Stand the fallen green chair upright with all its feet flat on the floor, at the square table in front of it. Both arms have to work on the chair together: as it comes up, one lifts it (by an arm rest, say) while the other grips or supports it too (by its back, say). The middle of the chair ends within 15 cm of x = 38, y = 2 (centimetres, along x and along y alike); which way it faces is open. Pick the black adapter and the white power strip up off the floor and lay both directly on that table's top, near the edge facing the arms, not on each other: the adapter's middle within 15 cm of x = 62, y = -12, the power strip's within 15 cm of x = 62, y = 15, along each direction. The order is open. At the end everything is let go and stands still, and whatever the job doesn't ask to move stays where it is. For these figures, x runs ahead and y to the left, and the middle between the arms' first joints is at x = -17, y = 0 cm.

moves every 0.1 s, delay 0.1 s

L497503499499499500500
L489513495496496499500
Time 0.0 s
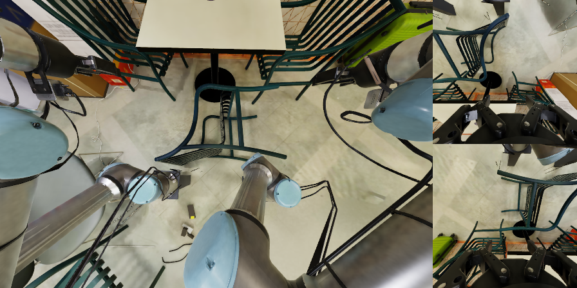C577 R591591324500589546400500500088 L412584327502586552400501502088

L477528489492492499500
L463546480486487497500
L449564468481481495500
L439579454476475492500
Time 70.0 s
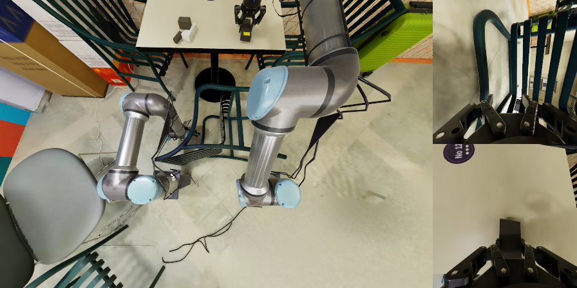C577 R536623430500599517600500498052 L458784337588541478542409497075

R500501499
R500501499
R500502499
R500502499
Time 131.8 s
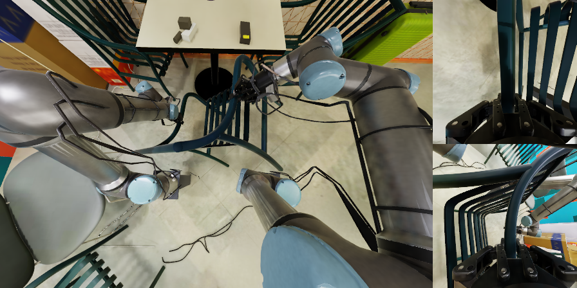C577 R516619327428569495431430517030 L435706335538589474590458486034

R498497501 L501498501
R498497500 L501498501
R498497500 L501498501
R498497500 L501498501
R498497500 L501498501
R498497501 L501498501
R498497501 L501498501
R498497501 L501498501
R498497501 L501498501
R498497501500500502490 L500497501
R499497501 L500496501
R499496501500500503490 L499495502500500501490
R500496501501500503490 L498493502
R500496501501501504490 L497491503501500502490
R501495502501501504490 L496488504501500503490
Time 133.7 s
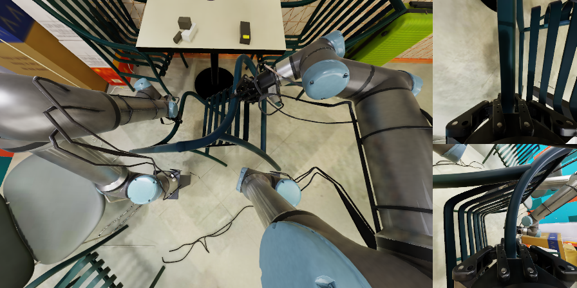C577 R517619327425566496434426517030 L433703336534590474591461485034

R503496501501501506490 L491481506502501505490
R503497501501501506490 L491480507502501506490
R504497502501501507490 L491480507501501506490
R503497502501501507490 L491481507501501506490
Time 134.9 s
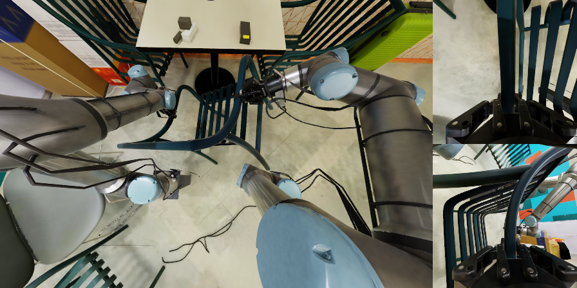C577 R521619327416554499446417517030 L426690341520595476595476482034

R504504502501501508490 L491480509502501507490
R505505503501502508490 L491480510502502507490
R505506503501502509490 L491479510502502508490
R504506503501502508490 L492481510502502507490
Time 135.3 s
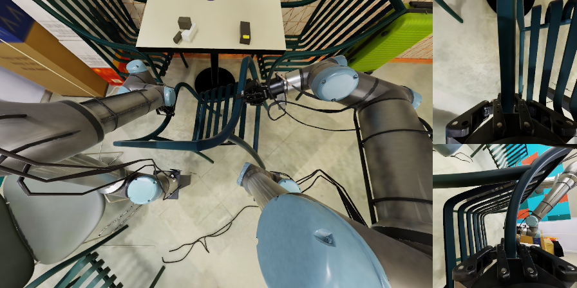C577 R522620327413549501452414516030 L424685342514596476596482481034

R505507503502502508490 L491480510502502508490
R505509503502502509490 L491479511502501508490
R505508503501502508490 L493482509502501507490
R505510503501502509490 L493481510502501507490
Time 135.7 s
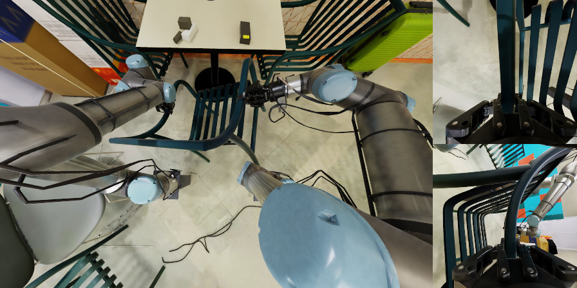C577 R524623328410543502457411515030 L421681345507597477597488480035

R506512503501502509490 L493480511502501508490
R505510503501502508490 L494483509502501507490
R505512503501502508490 L494482510502501507490
R506514503502502509490 L494482511502502508490
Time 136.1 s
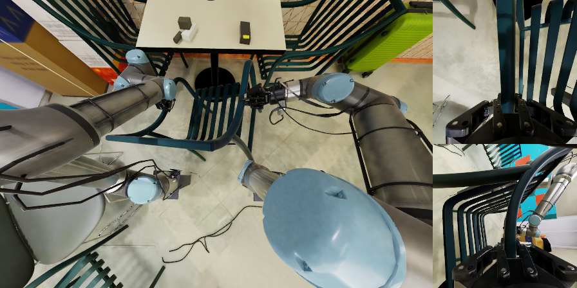C577 R525626328407538504463408515031 L419678346501598478598494479034

R505512502501501507490 L496485509502501507490
R505514503501501508490 L496485510502501507490
R506515503501501508490 L496485509502501507490
R505514503501501507490 L497487509502501507490
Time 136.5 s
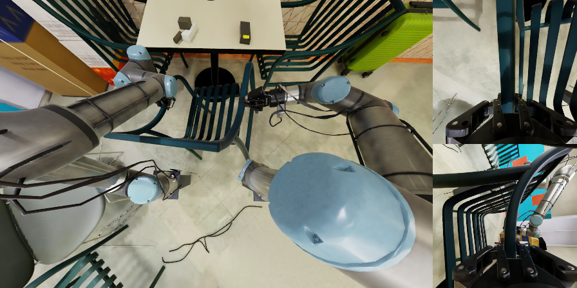C577 R527629328405532505469406514031 L418675348495598479597500478035

R505516503501501508490 L497486509502501507490
R505517503501502508490 L498487509503501507490
R505517503501501508490 L498487508503501507490
R505518503501502508490 L499488508503501507490
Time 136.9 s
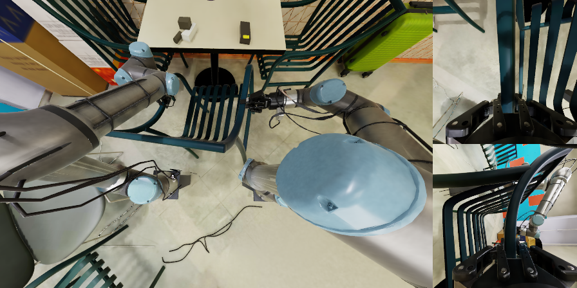C577 R528633329404526505475404513031 L417672350489597480597506477034

R506519503501501508490 L499488509502501507490
R505518503501501507490 L499489508502501507490
R505519503501501507490 L500490508502501507490
R505520503501501507490 L500491508502501507490
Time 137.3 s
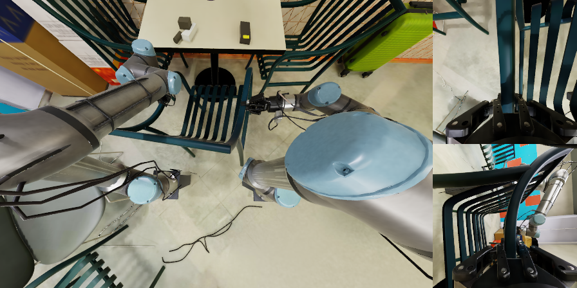C577 R530638330402520506480403512031 L417670352484597482596512477035

R504518503501501507490 L500493507502501506490
R504519503501501507490 L501494507502501506490
R504520503501501506490 L501495507502501506490
R504519503500501506490 L501496506502500505490
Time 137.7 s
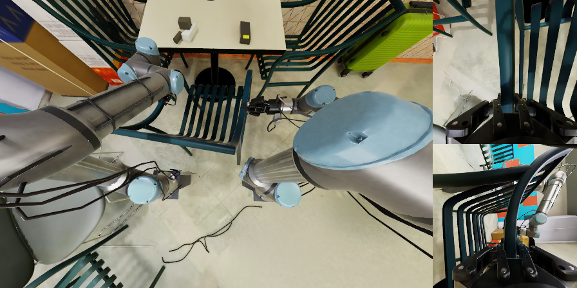C577 R531643330401515507485402510031 L417669353478596483596517476035

R504520502500501506490 L502497506502500505490
R504520502500501506490 L502498506502500505490
R503519502500501505490 L502498506502500505490
R503520502500501506490 L502498506502501505490
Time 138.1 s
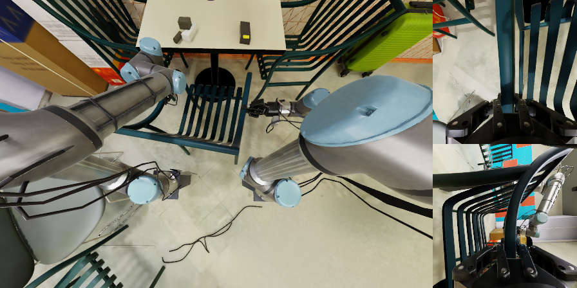C577 R532648331401511508490401510031 L417669354474595484595521476035

R503521502500500506490 L502499506502501505490
R503520502500500505490 L502499505502501505490
R503520502501500505490 L502499505501501505490
R503519502501500505490 L502499505501500505490
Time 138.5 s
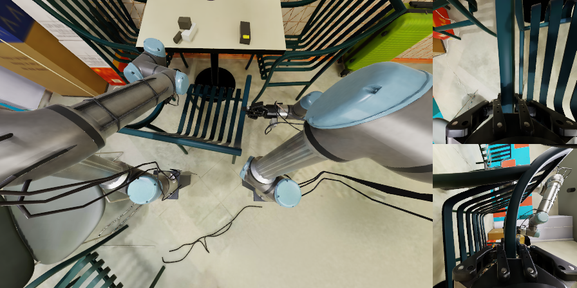C577 R533653331401507508494401509031 L417669355470594485594526476035

R503519502501500505490 L502499505501500505490
R503518502501500505490 L503499505501500504490
R502517502500500505490 L503499505502500504490
R502516502500500504490 L502499505502501504490
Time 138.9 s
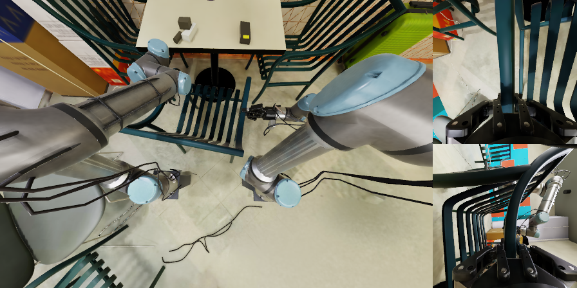C577 R534658332400503508498400508031 L417669356467593485593529476034

R502514501500500504490 L502499504502501503490
R501510501499500503490 L502499504
R501509500 L502499503501500502490
R501508500500500503490 L502499503
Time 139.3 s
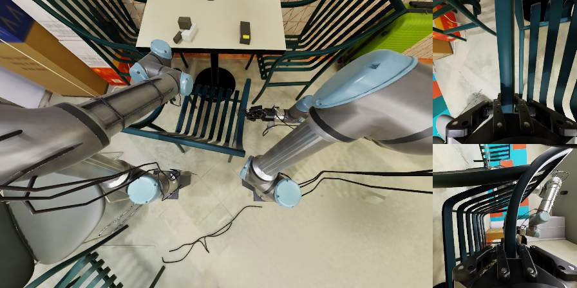C577 R534661333400500508500400507031 L417669357465593487592532476034

R501508500 L502499503501500502490
R501508500 L502499503
R501506500 L502498503
R500506500 L501500502501500502490
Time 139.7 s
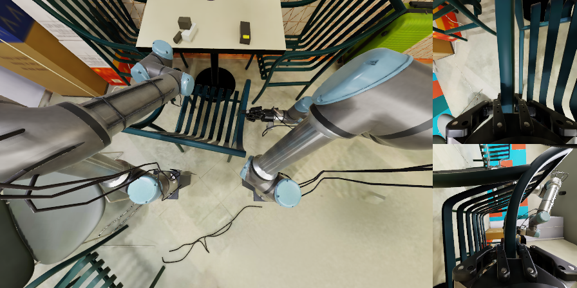C577 R534663333400499508502400507031 L418669357463592487591533476034

R500506500 L501501502
R500506499 L501502502
R500506499 L501503502
R499505499 L501504502
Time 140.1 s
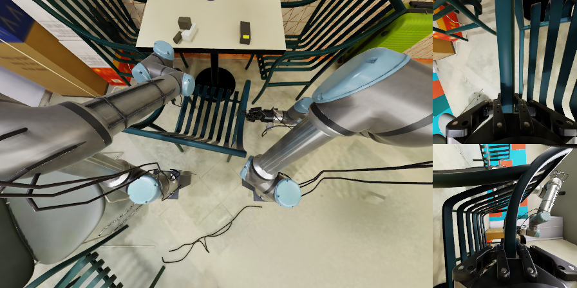C577 R535665333400499508502400507031 L418670357463592487591534477034

R499505499 L501504501
R499504499 L500503501
R499503498 L500502501
R499503498 L500502501
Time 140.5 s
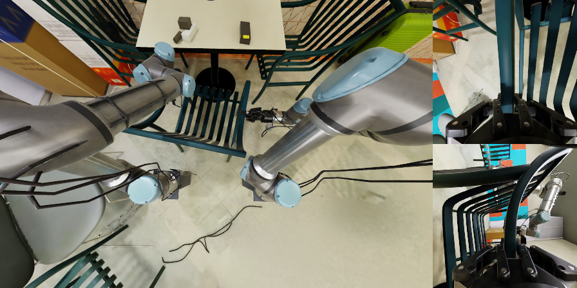C577 R535666333400499508502400507031 L418671357462592487591534477034

R499503498 L500502501
R499502498 L500502501
R499502498 L500502501
R499503499 L500503501
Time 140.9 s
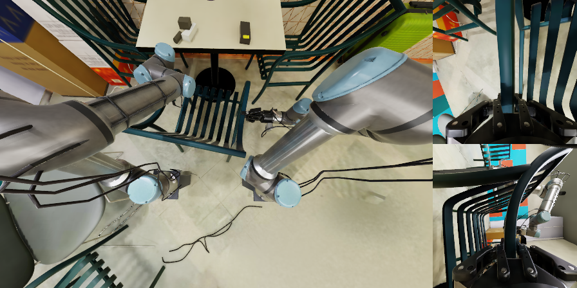C577 R535666333400499508502400507031 L418672357462592487591534477034

R499503499 L500503501
R499503499 L500503500
R499503498 L500503500
R499502498 L500503499
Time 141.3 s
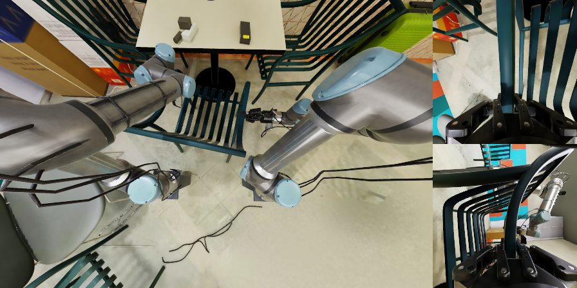C577 R535667333400499508502400507030 L418672358462592487591534477034

R499502498 L500503499
R499502498 L499503499
R499502498 L499503499
R499502498 L499503499
R499502499 L499503499
R499501499 L499503499
R499501499 L499503499
R499501499 L499503499
R500500500 L500500500
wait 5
R500500500500500500514
